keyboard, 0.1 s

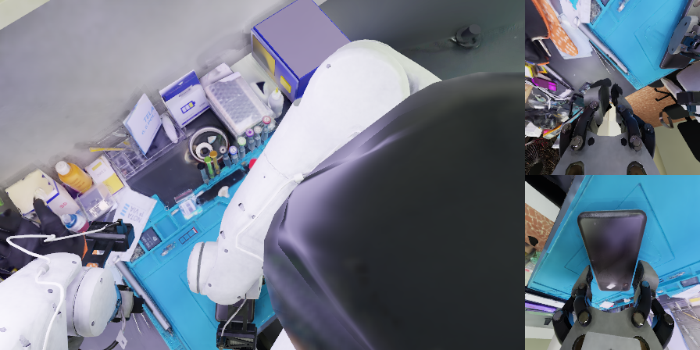R -51 873 62, 0 100 0, -100 0 6, 75. L -231 762 13, 0 100 0, 100 0 -6, 0. Camera 906, 0 95 30, 100 0 0

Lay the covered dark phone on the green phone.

R> d33 r17 w33 i1 e5 l3 x20
